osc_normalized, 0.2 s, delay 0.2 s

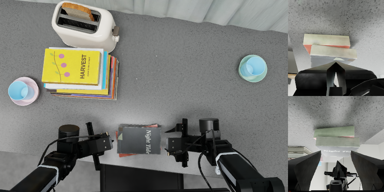R 227 -116 78, 3 72 -69, -100 3 -1, 60. L 226 103 77, 14 -71 -69, 98 22 -3, 0. Camera 310 -9 961, 10 -2 -99, -1 -100 2

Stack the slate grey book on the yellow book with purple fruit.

[0.000, 0.003, -0.001, 0.000, 0.000, 0.000, -0.42, 0.000, 0.000, 0.000, 0.000, 0.000, 0.000, 1.00]
